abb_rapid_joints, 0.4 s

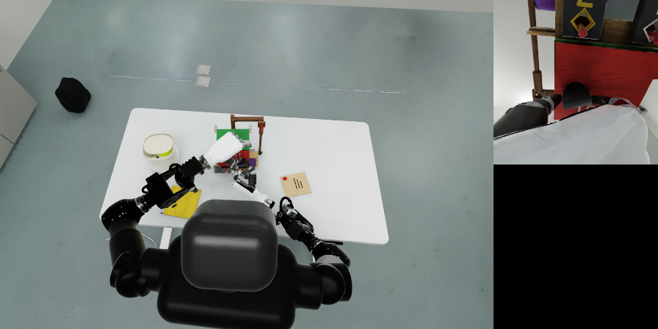R joints 21 -6 41 74 87 -2 -32, 449 -3 106, 98 10 17, -9 99 -10, 34, tips -25 132 202, -32 182 214, -39 127 163, -60 130 156, -82 134 150. L joints -44 22 -42 -92 126 -4 5, 456 -13 172, 16 -64 -75, 57 -56 60, 55, tips 28 106 189, 28 194 198, 37 127 148, 58 132 141, 79 136 135. Camera -81 -48 1099, 47 2 -88, 4 -100 -1
T_ROB_R: MoveAbsJ [21.2,-5.7,40.9,73.6,86.8,-1.9,-32.4], vmax, fine, tool0;
T_ROB_R: g_MoveTo 33.8;
T_ROB_R: Set_thumb [-25.3,131.6,202.1];
T_ROB_R: Set_index [-32.0,181.7,214.2];
T_ROB_R: Set_middle [-38.9,127.3,162.9];
T_ROB_R: Set_ring [-60.4,130.3,156.3];
T_ROB_R: Set_little [-81.5,133.8,150.2];
T_ROB_L: MoveAbsJ [-43.9,22.4,-41.6,-91.8,125.9,-4.1,4.6], vmax, fine, tool0;
T_ROB_L: g_MoveTo 55.2;
T_ROB_L: Set_thumb [27.6,105.8,189.2];
T_ROB_L: Set_index [28.3,193.8,198.1];
T_ROB_L: Set_middle [36.9,126.8,148.0];
T_ROB_L: Set_ring [58.3,132.0,141.4];
T_ROB_L: Set_little [79.5,136.0,134.9];

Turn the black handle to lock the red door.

T_ROB_R: MoveAbsJ [22.2,-9.8,40.0,81.6,84.0,-3.9,-20.8], vmax, fine, tool0;
T_ROB_R: g_MoveTo 17.6;
T_ROB_R: Set_ring [-60.3,130.3,156.2];
T_ROB_L: g_MoveTo 59.5;
T_ROB_L: Set_thumb [27.7,106.4,189.2];
T_ROB_L: Set_index [28.4,193.2,198.2];
